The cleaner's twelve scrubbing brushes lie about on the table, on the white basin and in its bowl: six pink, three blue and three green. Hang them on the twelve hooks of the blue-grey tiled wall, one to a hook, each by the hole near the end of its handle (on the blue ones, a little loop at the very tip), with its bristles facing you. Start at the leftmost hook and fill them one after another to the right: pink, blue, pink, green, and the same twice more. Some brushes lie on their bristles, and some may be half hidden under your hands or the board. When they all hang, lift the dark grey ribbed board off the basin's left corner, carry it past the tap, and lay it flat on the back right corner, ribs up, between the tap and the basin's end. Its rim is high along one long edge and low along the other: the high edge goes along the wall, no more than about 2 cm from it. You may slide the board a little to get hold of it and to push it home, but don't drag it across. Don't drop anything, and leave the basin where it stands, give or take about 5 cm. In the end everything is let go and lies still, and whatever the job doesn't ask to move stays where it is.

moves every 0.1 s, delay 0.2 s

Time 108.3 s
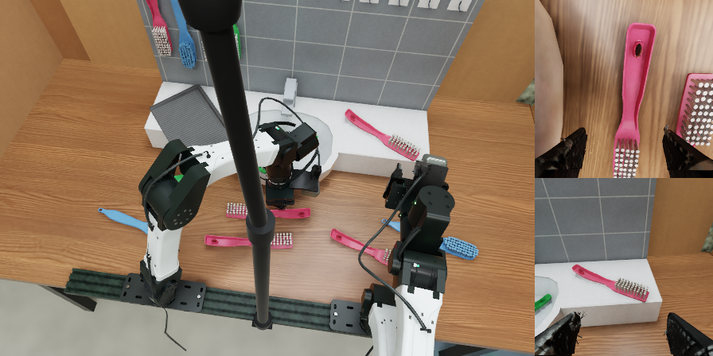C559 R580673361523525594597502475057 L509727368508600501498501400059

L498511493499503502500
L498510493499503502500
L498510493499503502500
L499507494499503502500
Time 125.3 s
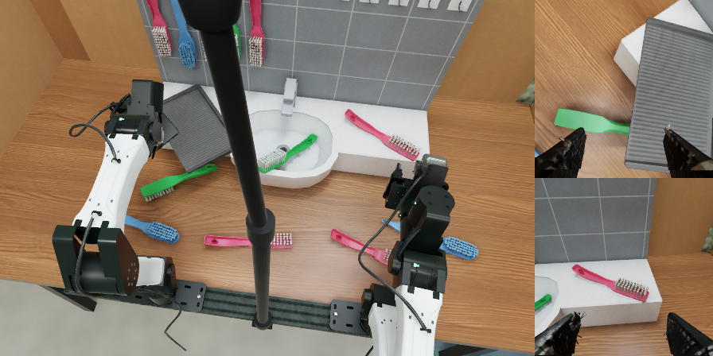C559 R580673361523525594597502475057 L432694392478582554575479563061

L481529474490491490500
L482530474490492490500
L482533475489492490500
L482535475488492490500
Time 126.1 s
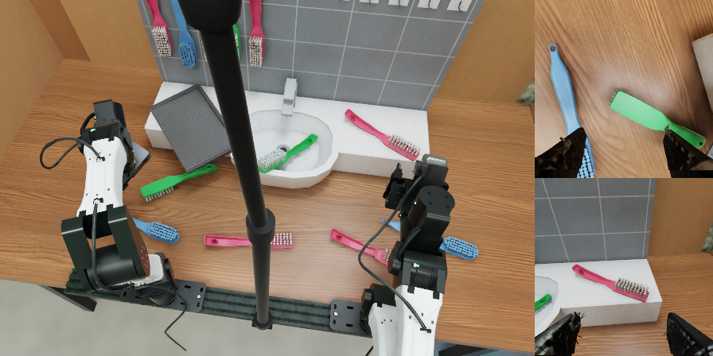C559 R580673361523525594597502475057 L416711377482594527554486583061

L485532475489494491500
L488528478490495492500
L492524481492496493500
L498517486495498494500
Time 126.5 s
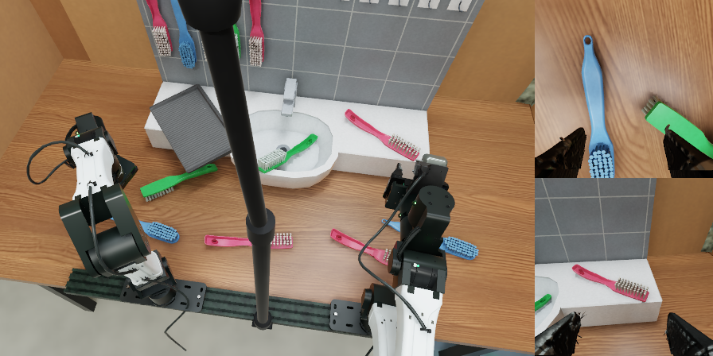C559 R580673361523525594597502475057 L407720370486598513544494590061

L499515487496499495500
L499514488496499495500
L499514488496498495500
L499513489497498495500
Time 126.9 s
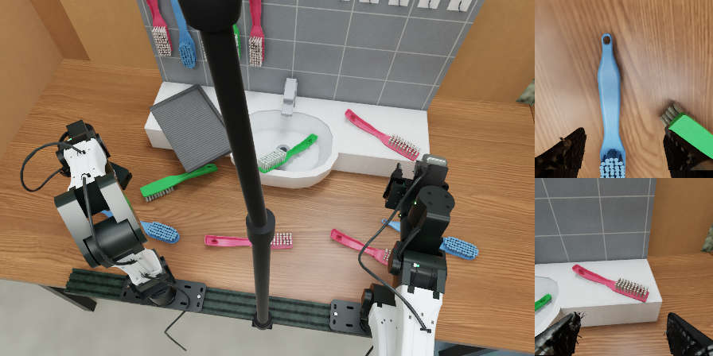C559 R580673361523525594597502475057 L404724367489599507541498591061

L500511490497498496500
L500511490497498496500
L501511491497498496500
L500511491498498496500
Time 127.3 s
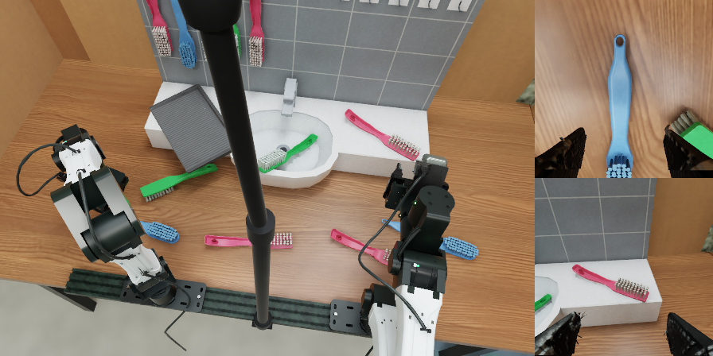C559 R580673361523525594597502475057 L402727365491600503538501592061

L502508493499499497500
L503506494
L504505495
L505505495
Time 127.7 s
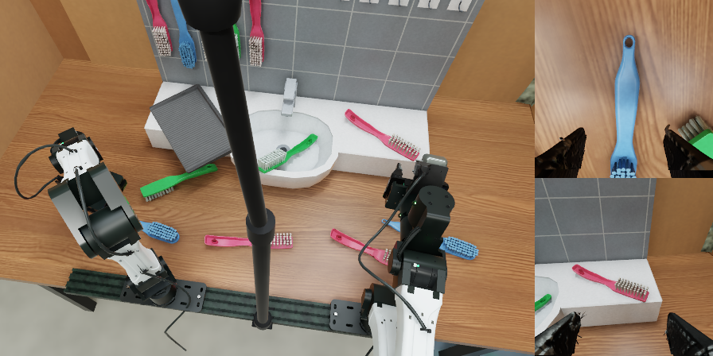C559 R580673361523525594597502475057 L401729364493600500537502593061

L505505495
L505505496
L503503498
hold
hold
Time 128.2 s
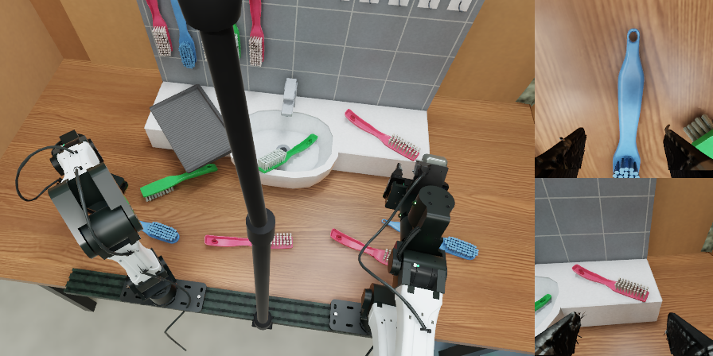C559 R580673361523525594597502475057 L402730362494600499537503593061

hold
hold
L499498500
L499498500
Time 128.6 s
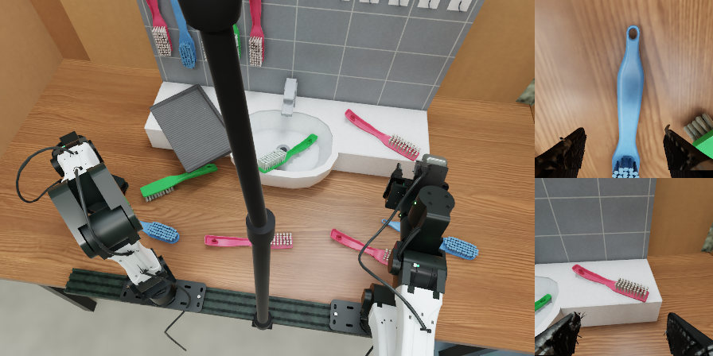C559 R580673361523525594597502475057 L403730362495600500537502593061

hold
hold
hold
hold
L499509501
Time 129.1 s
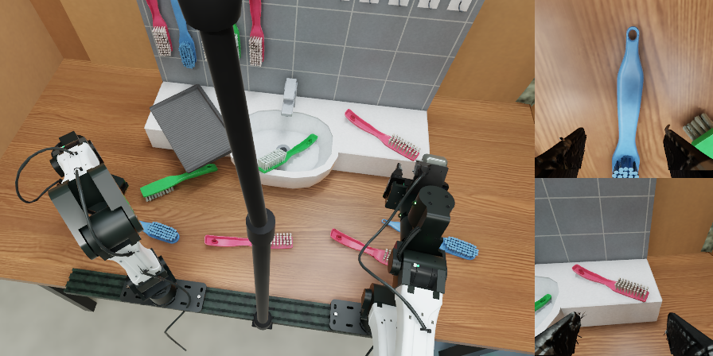C559 R580673361523525594597502475057 L402730362495600500537502593061

L499517502
L500525500
L501529499497500498500
L502528497496500497500
L502524497497500497500
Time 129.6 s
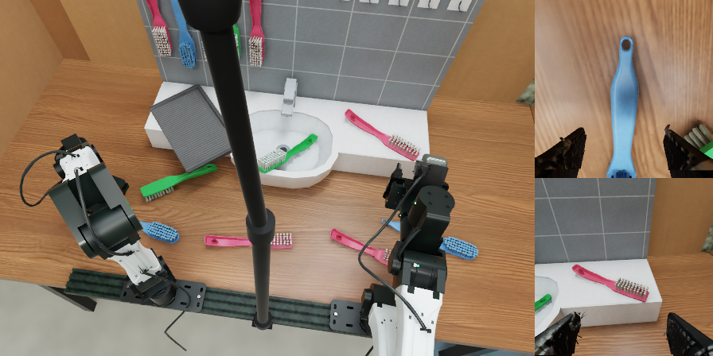C559 R580673361523525594597502475057 L401734364492600504537499593061

L502518497497500498500
L502516498497500498500
L502515498497500498500
L502516498497500498500
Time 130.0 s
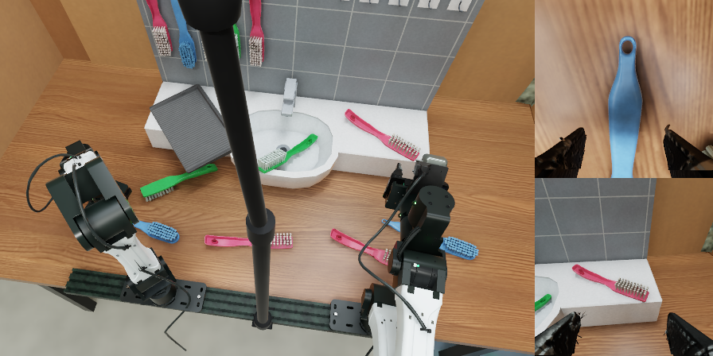C559 R580673361523525594597502475057 L401740364493600503537500593061

L502516497497500498500
L502515497497500498500
L502514497497500498500
L502511497497500498500
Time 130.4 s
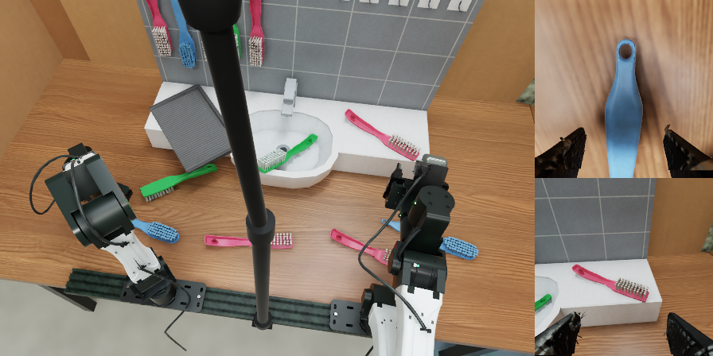C559 R580673361523525594597502475057 L401743365493600503537500593061

L503509497497500498500
L503508497497500498495
L502507497498500498495
L502507497498500498492
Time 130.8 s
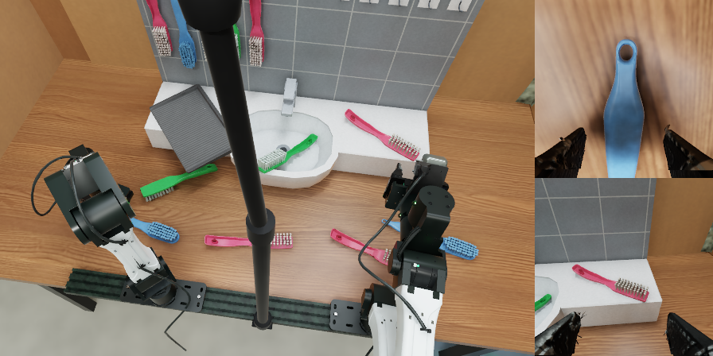C559 R580673361523525594597502475057 L401744365493600503537500593060

L502507497497500498492
L502506498498500499492
L501503499499500499492
L501502499499500500492
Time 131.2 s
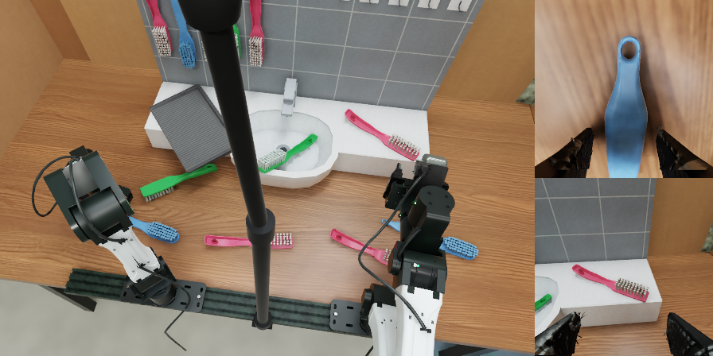C559 R580673361523525594597502475057 L401746364494600501537501593048

L501502499499500500492
L501502499499500500492
L501502499499500500492
L501501499499500500492
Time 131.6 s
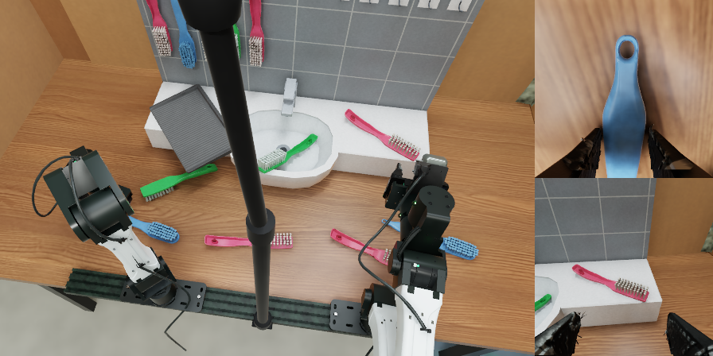C559 R580673361523525594597502475057 L401746364495600502537500593036

L501502499499500500492
L501501499499500500492
L501501498499500500492
L501501499499500500495
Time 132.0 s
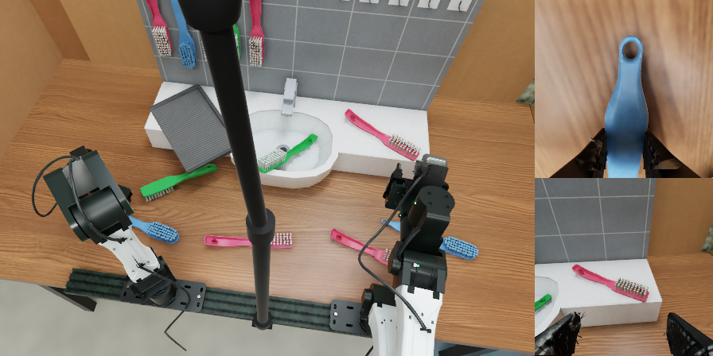C559 R580673361523525594597502475057 L401746364495600502537500593028

L501501499499500500495
L501501499499500500506
L501501498
L500501498
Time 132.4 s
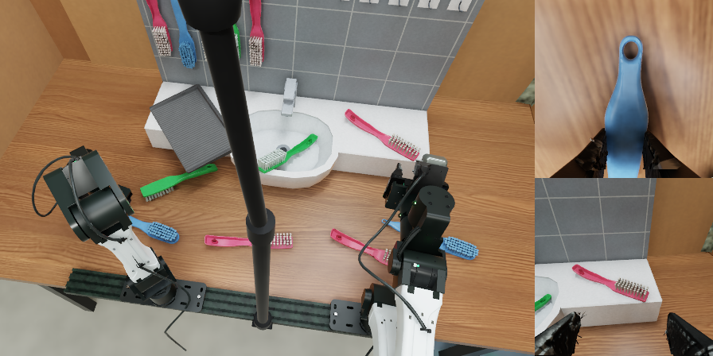C559 R580673361523525594597502475057 L401746364495600502537500593028

L500501498
L501501498
L501501499
L501501498
L500501498
L493488501
L486474504
L471470514
L456471526505501504500
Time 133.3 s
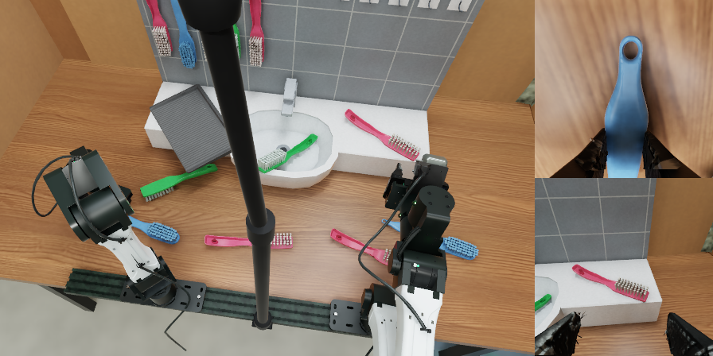C559 R580673361523525594597502475057 L402745363497600499537502593028

L453477527504502504500
L466482518503503502500
L474466524505507505500
L480449531508510507500
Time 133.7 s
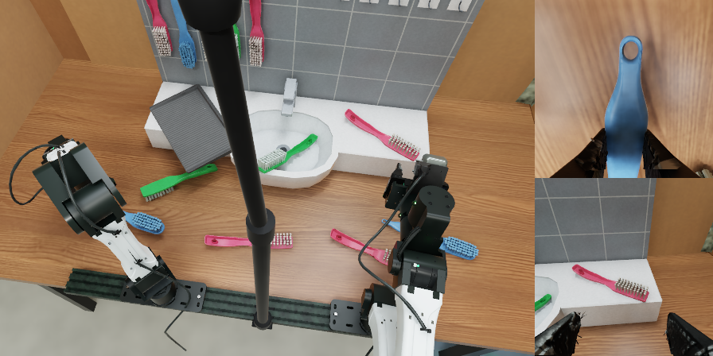C559 R580673361523525594597502475057 L391739368497600499536502593028

L487434540511513511500
L496426542513515513500
L506421541514517513500
L506414540515517515500
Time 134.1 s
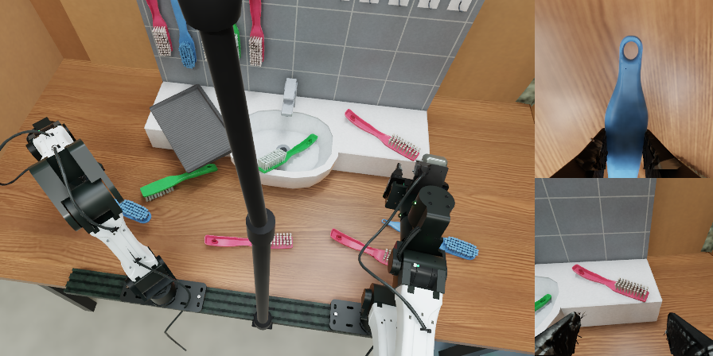C559 R580673361523525594597502475057 L387728376493600503543500590028

L507414539515516515500
L509415538515516515500
L514418538516517515500
L519420538517517516500
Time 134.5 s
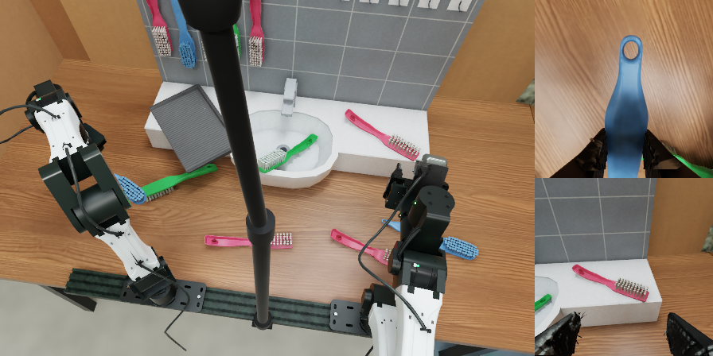C559 R580673361523525594597502475057 L390708388486598516559495581028

L527424539518518515500
L532427539519518515500
L531437533517516514500
L529446528516514512500
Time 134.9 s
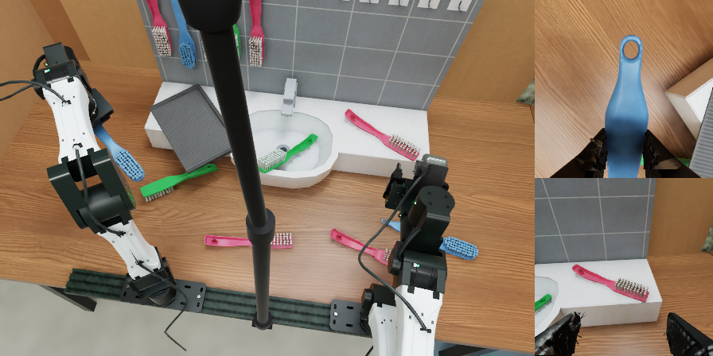C559 R580673361523525594597502475057 L398690402479592533574492567028

L526450525516512511500
L517456516514508509500
L519456516514508509500
L523454517516509509500
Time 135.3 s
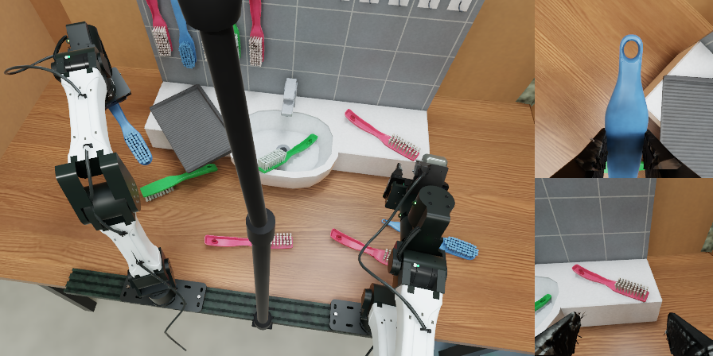C559 R580673361523525594597502475057 L408681413479586546584492553028

L530450521518511509500
L523455513515508507500
L523452510515507507500
L525448512517508508500
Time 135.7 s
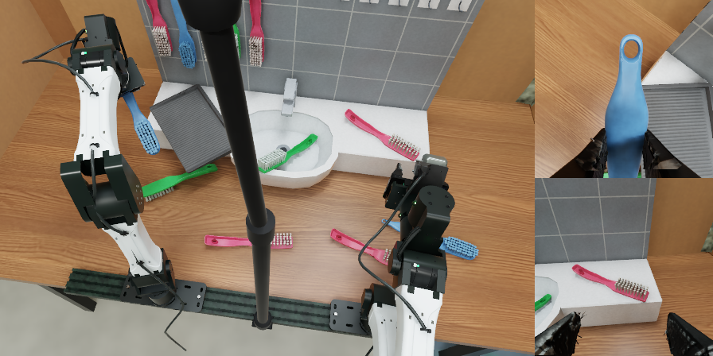C559 R580673361523525594597502475057 L416677420480580556590492543028

L532444515519510508500
L525449508516508506500
L525448505516507506500
L527445506518507506500
